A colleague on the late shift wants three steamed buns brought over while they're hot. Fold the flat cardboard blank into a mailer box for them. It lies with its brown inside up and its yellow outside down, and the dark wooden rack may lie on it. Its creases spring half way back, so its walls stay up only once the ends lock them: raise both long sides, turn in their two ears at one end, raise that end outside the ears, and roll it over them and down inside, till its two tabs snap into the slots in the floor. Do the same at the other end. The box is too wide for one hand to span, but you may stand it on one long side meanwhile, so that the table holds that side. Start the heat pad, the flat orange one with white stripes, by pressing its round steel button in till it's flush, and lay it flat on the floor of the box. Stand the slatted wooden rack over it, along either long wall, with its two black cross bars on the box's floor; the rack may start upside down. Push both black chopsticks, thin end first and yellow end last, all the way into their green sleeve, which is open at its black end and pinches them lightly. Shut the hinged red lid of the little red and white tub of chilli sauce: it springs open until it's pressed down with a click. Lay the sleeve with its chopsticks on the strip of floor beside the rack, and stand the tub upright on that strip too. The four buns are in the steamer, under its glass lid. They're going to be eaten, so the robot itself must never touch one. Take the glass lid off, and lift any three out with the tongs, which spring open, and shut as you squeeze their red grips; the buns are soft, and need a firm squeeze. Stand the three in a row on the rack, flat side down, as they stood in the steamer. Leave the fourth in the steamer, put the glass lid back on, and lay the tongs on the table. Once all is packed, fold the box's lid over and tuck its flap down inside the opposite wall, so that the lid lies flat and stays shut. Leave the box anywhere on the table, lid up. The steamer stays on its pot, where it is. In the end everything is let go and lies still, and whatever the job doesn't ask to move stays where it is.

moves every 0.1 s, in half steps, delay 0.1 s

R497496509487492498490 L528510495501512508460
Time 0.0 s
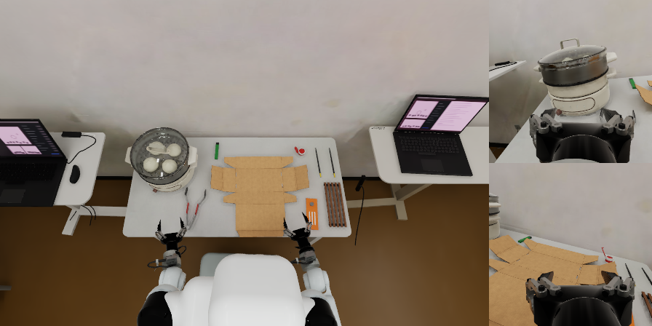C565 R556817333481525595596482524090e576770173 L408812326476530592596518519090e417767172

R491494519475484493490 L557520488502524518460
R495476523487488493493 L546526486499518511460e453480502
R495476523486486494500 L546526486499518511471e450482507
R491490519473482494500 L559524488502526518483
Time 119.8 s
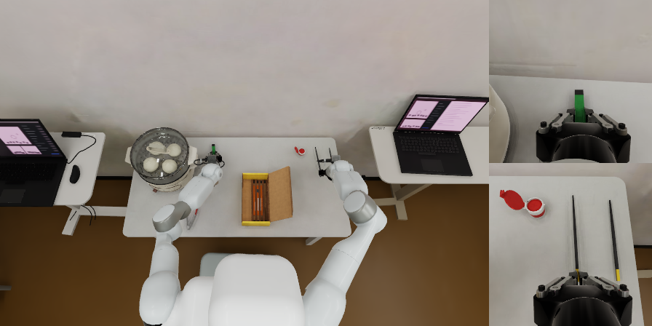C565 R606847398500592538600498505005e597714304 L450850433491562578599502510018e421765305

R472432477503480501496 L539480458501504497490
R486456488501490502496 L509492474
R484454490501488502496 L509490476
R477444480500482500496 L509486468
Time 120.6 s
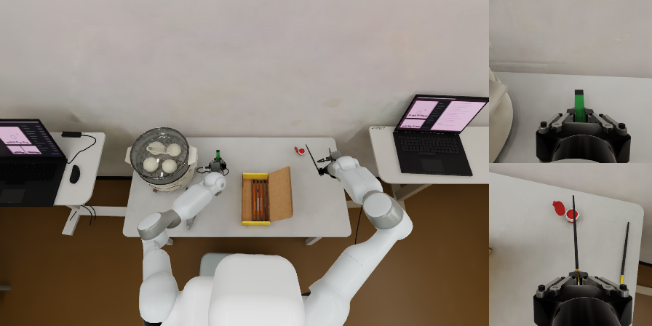C565 R596826391490592538596498529005e603694295 L457843420494562578600501508018e407767298

R469432481501480502496e499440477 L511486461
R483452493502488499496 L511492476
R481454491502488499496 L511490476499512498490
R473446481502482499496 L506488467499522498490
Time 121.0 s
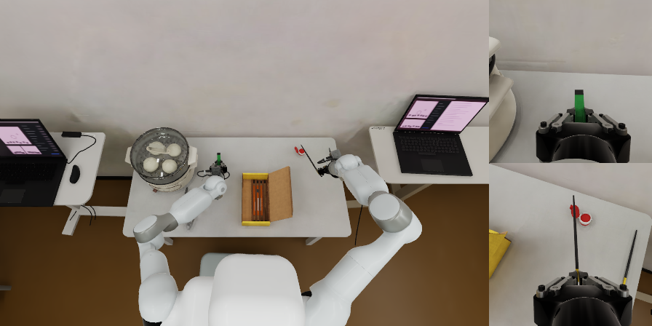C565 R592817387486592536592499540005e603686292 L459840415495562578600500506018e403768295

R469432481503480501496 L504486461500524500490e446494469
R484454488503488501496e491460486 L510494472500516500490e474502479
R481458487502488499496e488460487 L512492473499516498490
R467452477499482498496 L511486467500522500490
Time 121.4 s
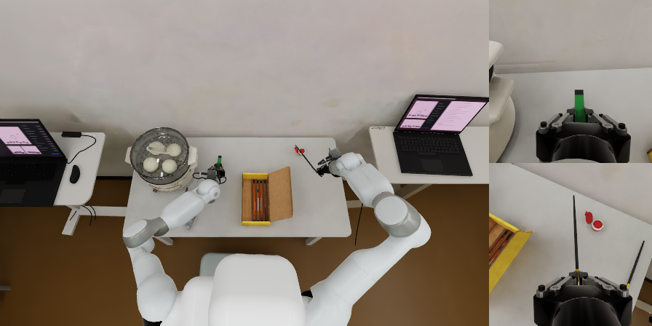C565 R586808384481592534586499550005e603678288 L460838409506562578600500492018e394766291

R455438478503478501496 L504486461501524502490
R476458489503486501496 L509492474500514500490
R471466488502488499496 L509490474500514500490
R457464478500482500496e482464489 L509488463500522500490
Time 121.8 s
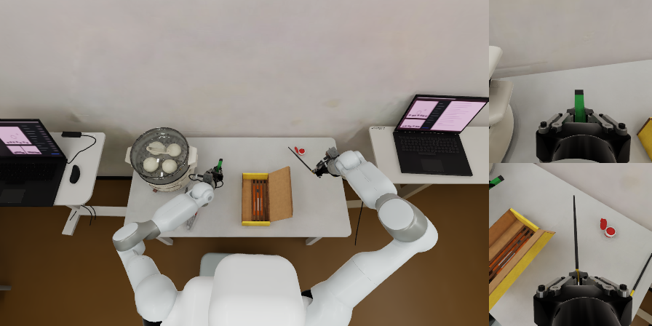C565 R580799380477592532580499561005e602672284 L461835403516562577598500479018e387762288

R441456472500478500496e477458486 L502488460501524502490
R470470486501488497496 L503492476500514500490
R462478485502486499496 L504494474500516500490
R447480477501480502496 L503492463500522500490
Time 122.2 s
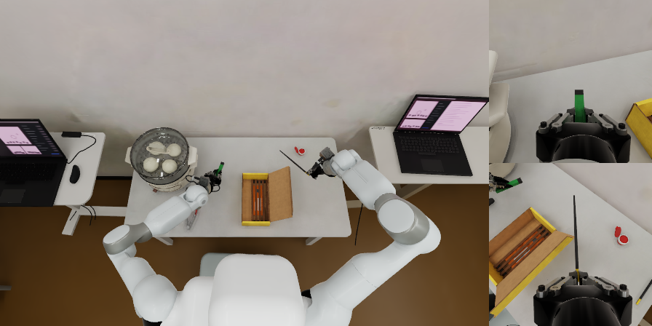C565 R571794375474592529572498570005e599666282 L462833397527562574594500466018e381758284

R432476471501478502496 L495494458499524503490
R460482485502488499496 L500496475500516500490
R457490484502486499496 L498496475500514500490e482492483
R443494480502480499496 L497498463500520500490
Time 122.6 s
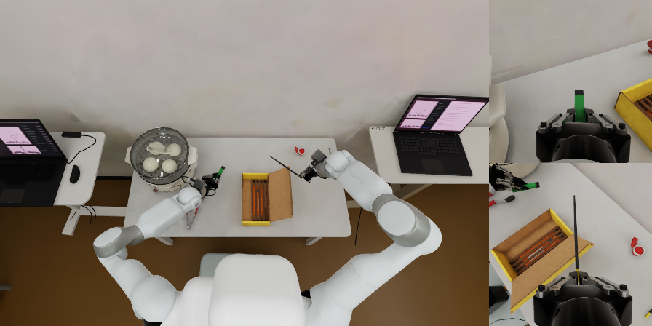C565 R561791370470592525563499578005e597663282 L462831391537562569588500453018e375754281

R429494474500478500496 L491500457500522500490
R455494485500486500496 L493502473500514500490
R457498484501486502496 L495502472498516501490
R445502478501482502496 L495498464500522500490
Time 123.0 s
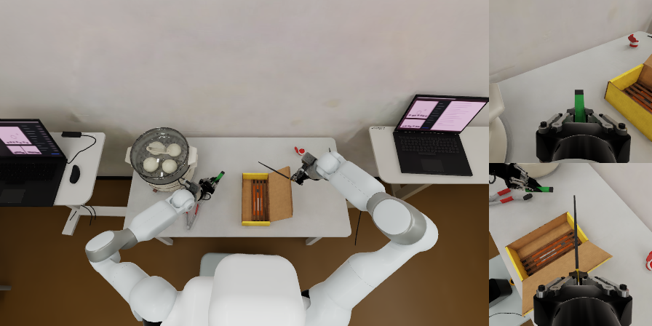C565 R551791366468592522553499585005e594661283 L461831384546562564581500442018e371751277

R430506470500478500496 L482500462501522502490
R456504480500486500496 L492502475500514500490
R460512481500486500496e499508509 L493500477500514500490
R452522475500482500496 L492502463500522500490
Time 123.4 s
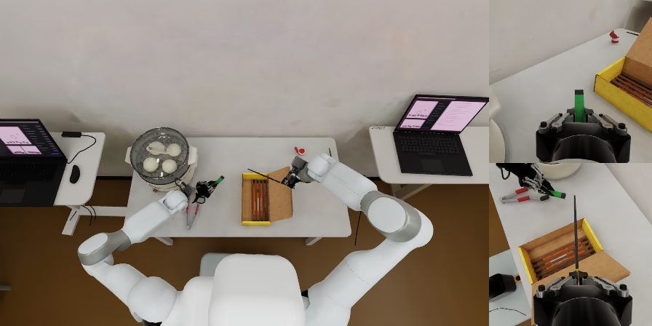C565 R540792362465592518542499591005e592661285 L460831378554562557573500431018e367747275

R437528465501478502496 L481504460499524503490
R462518479500486500496 L486506477499512503490
R468524479500486500496 L488502481500512500490e492498488
R461536477500482500496 L489502466500522500490
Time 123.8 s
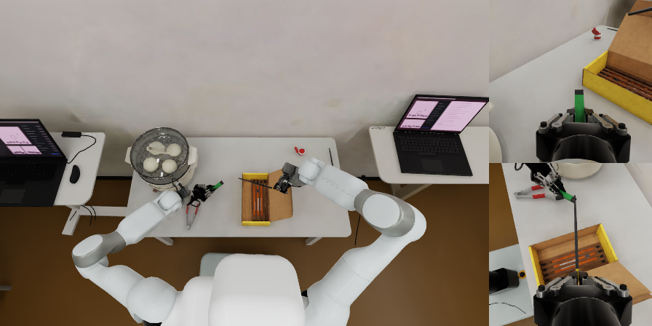C565 R531796357463592513531498595005e590663288 L459831371562562549562500422018e365744272

R451548465498478501496 L478504463501522502490
R470530478500486500496 L485504480501512502490
R477536480500488500496e496522520 L488506476500512500490
R472548479500482500496e494532529 L489504464500520500490
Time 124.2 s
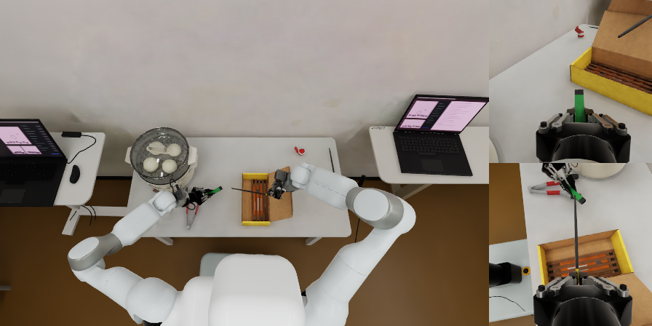C565 R524804352462592509519498598005e587666294 L457830365568562540551500414018e363742270

R465560469498478501496 L479506460499522503490
R478536482500488500496 L485502480498514501490
R480536483500492500496 L488504481500514500490
R474548479500488500496 L485504467501520502490
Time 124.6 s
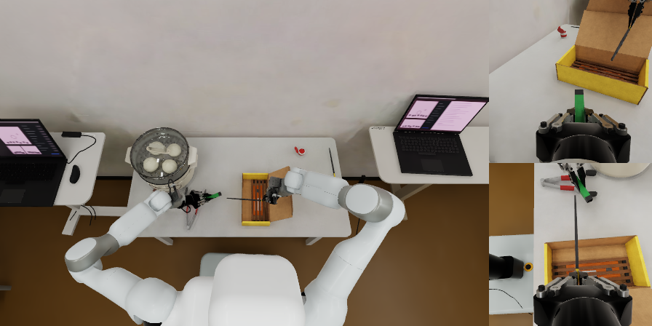C565 R519813348461592504507499600005e584672299 L456830359573562530539500408018e362740269

R469562470498486501496 L481506460499522503490
R482540483500492500496 L487504479500512500490
R482538483e499530517 L487504479500512500490
R478542482e499536517 L488504468499518503490
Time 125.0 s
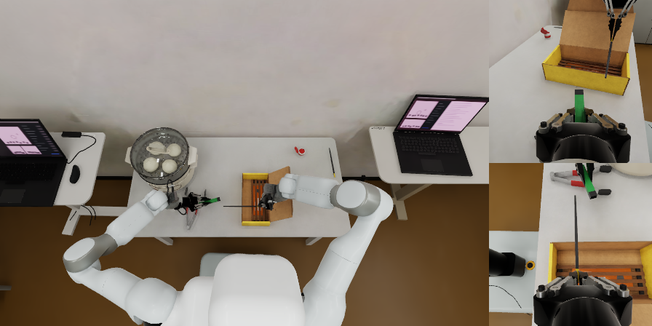C565 R514823344461592502501498600005e581677304 L454830352576561521526500404018e362739269

R477546474 L483506472499516503490
R483538480 L487502479500514500490
R488524487 L489504485501510502490
R492510494 L489504485501510502490
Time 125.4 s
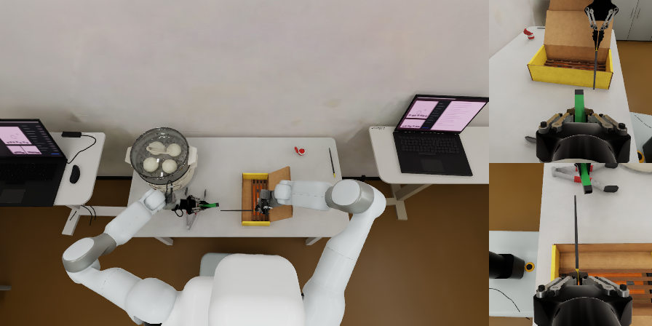C565 R511831340461592502501499600005e580683307 L453831347578562512515500401018e361739269

L491502480500512500490e500506494
L488504481498510501490e500508494
L491502486500508500490
L492504488500508500490
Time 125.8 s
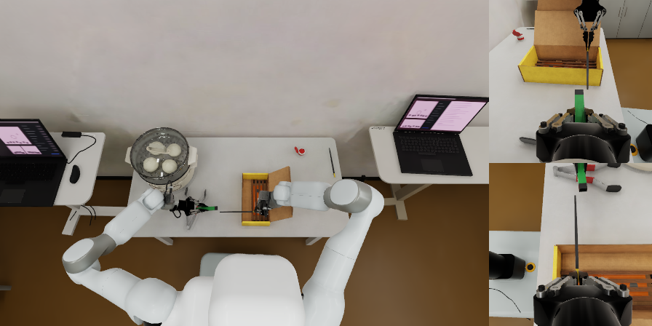C565 R510831340461592501500499600005e580684308 L452831343578562506507500400018e361739268

L493504485500508500490
L491504486501508502490
L494502487498506501490
L496502495
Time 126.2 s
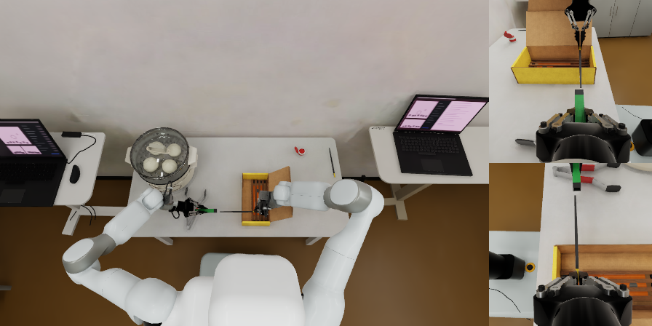C565 R510831340461592501501499600005e580684308 L451831340579562501502500400018e361739268

L496504499
hold
hold
hold
hold
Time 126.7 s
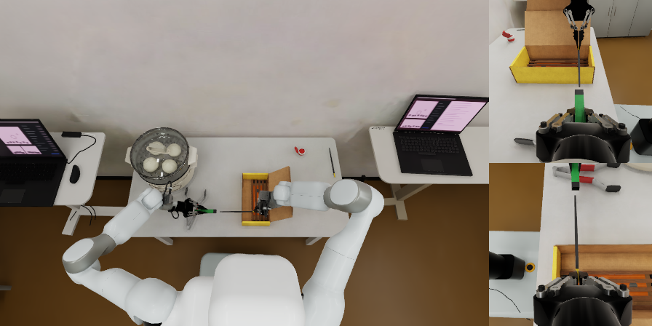C565 R510831340461592501501499600005e580684308 L450831340578562501501500400018e361739268

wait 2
R493498504
R483496507
R483496505
R485500500
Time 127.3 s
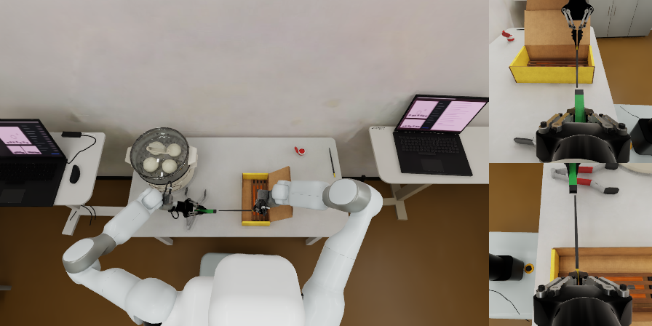C565 R508831341461592502501498600005e579684308 L450831340578562501501500400018e361739268

R484502497
R480504496
R461502497
R447502498
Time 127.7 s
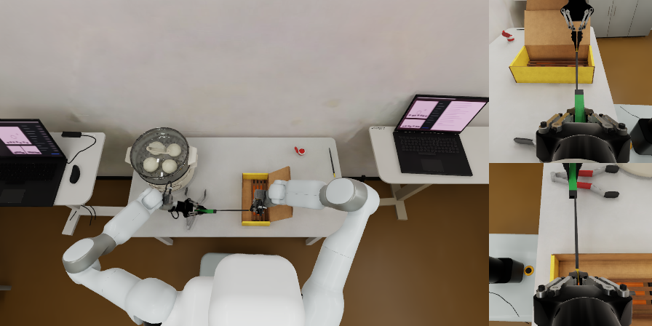C565 R504830341461592502501498600005e576684309 L450831340578562501501500400018e361739268

R438502496
R438502496e484528516
R441502498e490532514
R442502497
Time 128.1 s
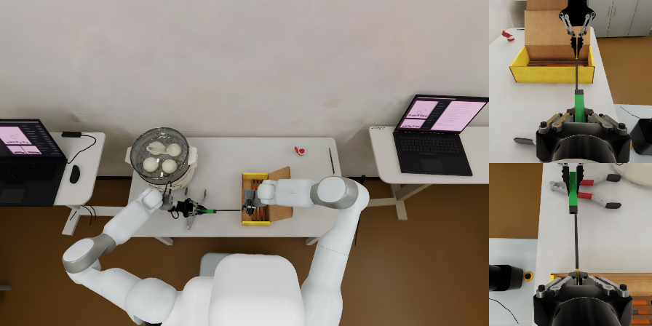C565 R493830341462592502501498600005e571687312 L450831340578562501501500400018e361739268

R460502498
R468502498
R472502498e502524506
R474502498e508528506
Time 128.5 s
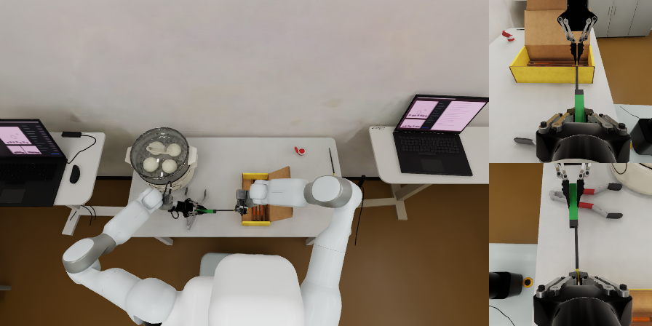C565 R485831341462592502501498600005e568690314 L450831340578562501501500400018e361739268

R476500497
R481500500
R485500500
R485500498
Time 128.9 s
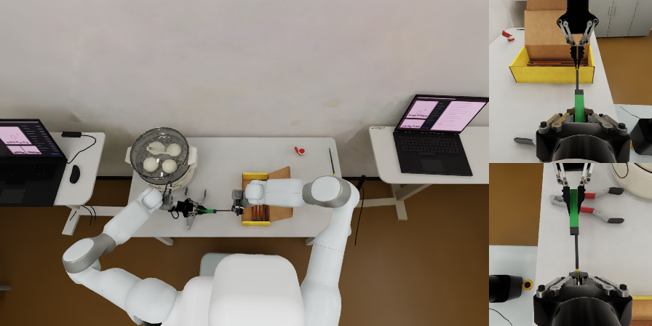C565 R481831341461592502501498600005e568694315 L450831340578562501501500400018e361739268

R483500499e503516503
R483500499e503518503
R489500499
R496500499
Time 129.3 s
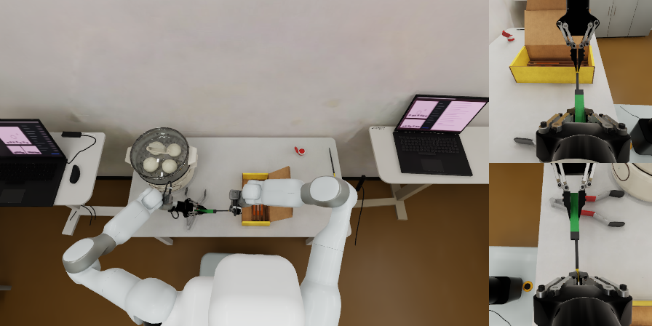C565 R479831341462592502500498600005e568695316 L450831340578562501501500400018e361739268

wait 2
R498500501501500502514
R498500501501500502512
R498500501500500500509
hold
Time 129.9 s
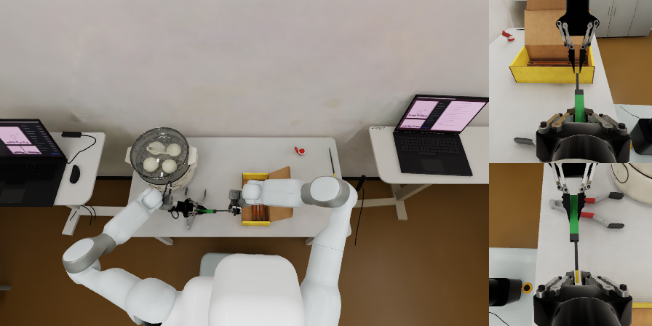C565 R478830341461592502501498600015e568696316 L450831340578562501501500400018e361739268

hold
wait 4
R516470499
R531440499
R558428526501512502500
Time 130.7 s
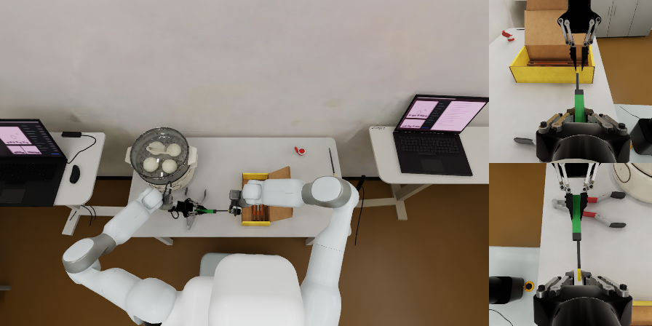C565 R480827340461592501500499600016e570693314 L450831340578562501501500400018e361739268

R580432542501524502500
R593436548502530499500
R588434546502528499500
R586434546503528501500
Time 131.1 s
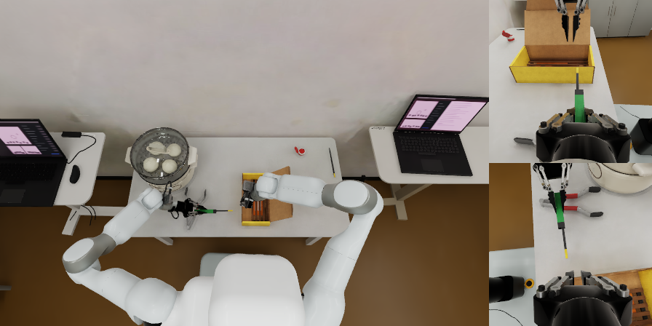C565 R495815346462592507515499599016e583684306 L450831340578562501501500400018e361739268

R588434546501528502500e548448445
R590436545501528502500e537444444
R591434549504526499500
R580446540502524499500
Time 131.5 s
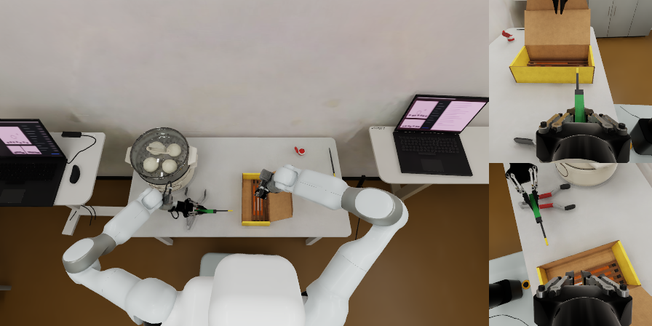C565 R512803354464592514534499594016e592676296 L450831340578562501501500400018e361739268

R567456533503520501500
R564462530503518501500e508464466
R538476520501512502500e488460481
R545480522502512499500
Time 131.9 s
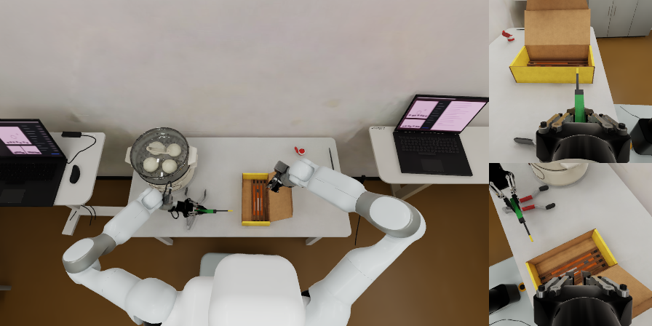C565 R525795360465592519546499589016e597670289 L450831340578562501501500400018e361739268

R555480522502514499500
R570476528500518500500e506478473
R543484518500512500500e489472487
R546488519502512499500
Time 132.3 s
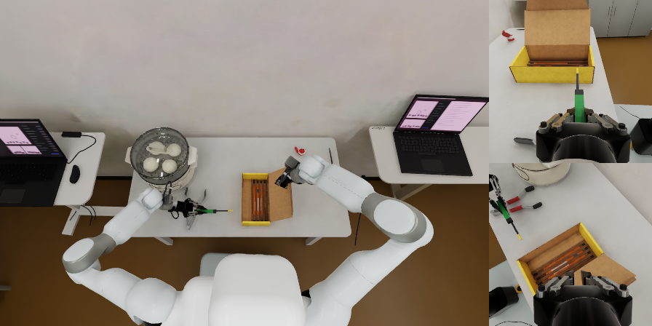C565 R536792364467592522555500584016e597666285 L450831340578562501501500400018e361739268

R559490519502514499500
R573488525502518499500
R545492515500512500500e491482490
R543494516501512502500e487482493
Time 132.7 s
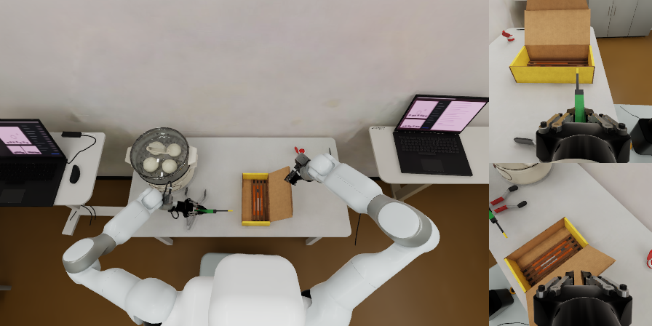C565 R546790367470592525562499578016e599665282 L450831340578562501501500400018e361739268

R560496519501514497500
R575496525502518499500
R547496515501512502500
R546500513500512500500e496494499
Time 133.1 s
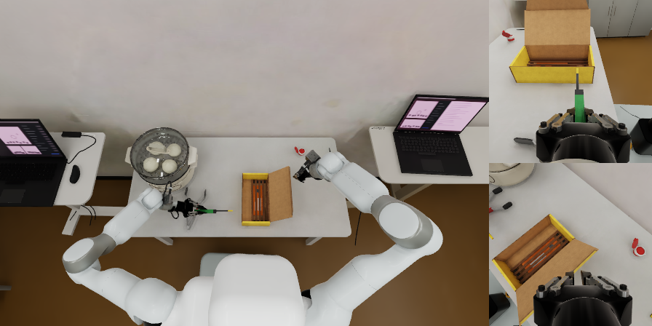C565 R557790371473592528569498572016e598663281 L450831340578562501501500400018e361739268

R558504517500514500500e494494500
R574506523500518500500
R545502515500512500500
R543514511500512500500
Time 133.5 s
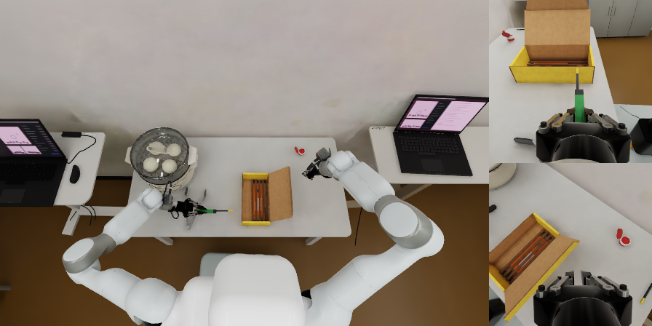C565 R568790374476592531576498565016e599663280 L450831340578562501501500400018e361739268

R555522516500514500500
R571528518500518500500e502514512
R543516511501512502500e493502511
R541524510499510498500
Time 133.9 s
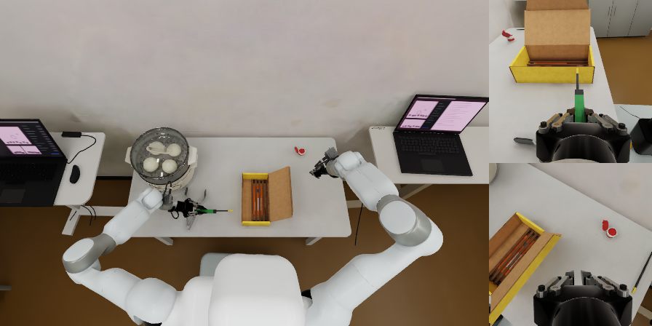C565 R578794377478592533582499557016e600666282 L450831340578562501501500400018e361739268

R549532516500514500500
R562544516500518500500
R540528508500512500500
R533532506500512500500
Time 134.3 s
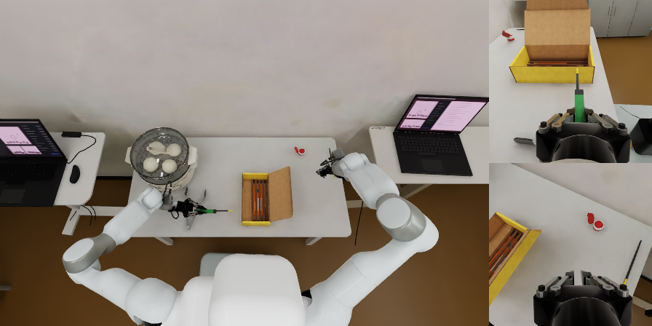C565 R588800380482592535587499549016e600670285 L450831340578562501501500400018e361739268

R542542514500516500500
R552556513500518500500
R532536509500510500500
R532536507500510500500
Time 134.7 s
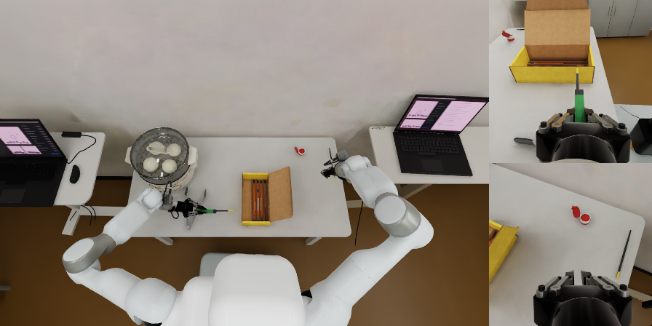C565 R595808382486592536591498540016e602675288 L450831340578562501501500400018e361739268

R540542515501516502500
R552556513498518501500
R533536506500510500500
R533534506500510500500
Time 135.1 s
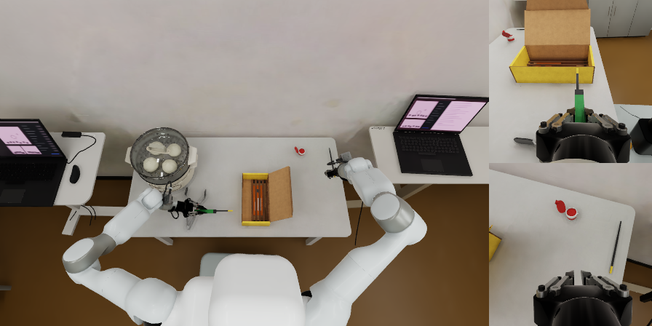C565 R603816384489592537595499532016e602682291 L450831340578562501501500400018e361739268

R542544514500516500500
R555556514500518500500
R533536504500510500500
R533536506500512500500
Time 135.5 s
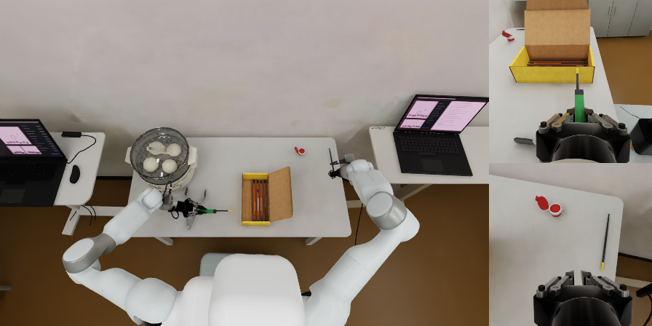C565 R611824387492592538597499523016e603690294 L450831340578562501501500400018e361739268

R540544515500516500500
R549552510499516498500
R532536507499510498500
R525528507500508500500
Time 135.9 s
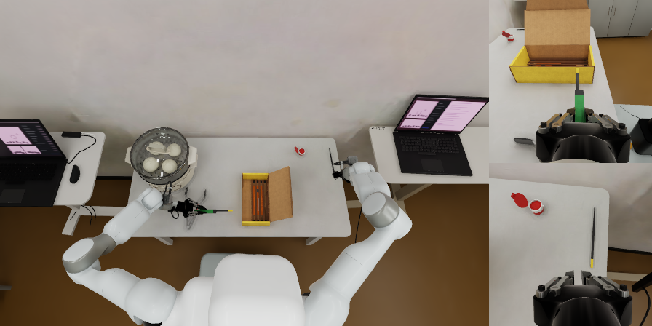C565 R618832389496592539599499513016e603697297 L450831340578562501501500400018e361739268

R524526509500508500500
R523526505500508500500
R516522505500506500500
R514516504500506500500
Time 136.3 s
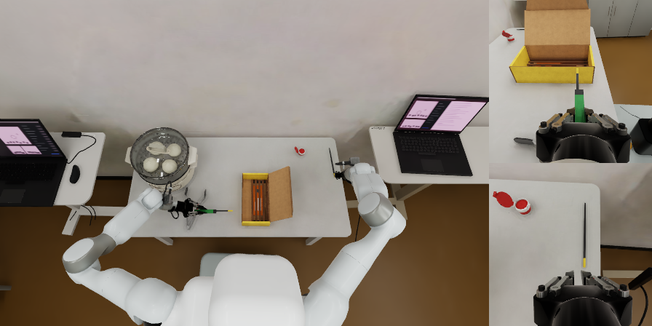C565 R623837390499592539600498507016e602703299 L450831340578562501501500400018e361739268

R510514505
R510512505500504500500
R509512503
R509510503500504500500
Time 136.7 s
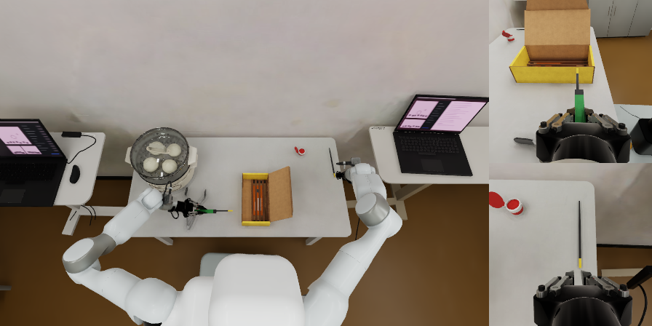C565 R625839391500592539600498504016e602706300 L450831340578562501501500400018e361739268

R509510503
R505506503
hold
hold
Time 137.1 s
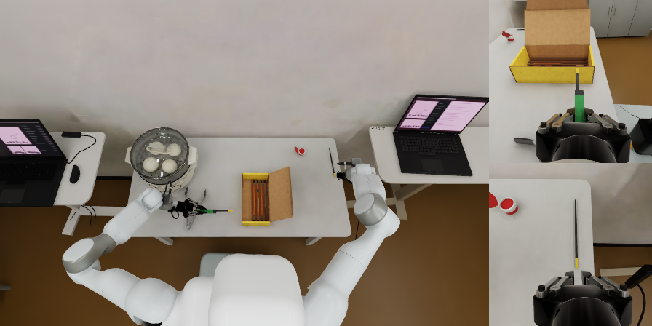C565 R627841391501592539600498503016e601708300 L450831340578562501501500400018e361739268

hold
R497504505
R498510507
R499510504
R499512504
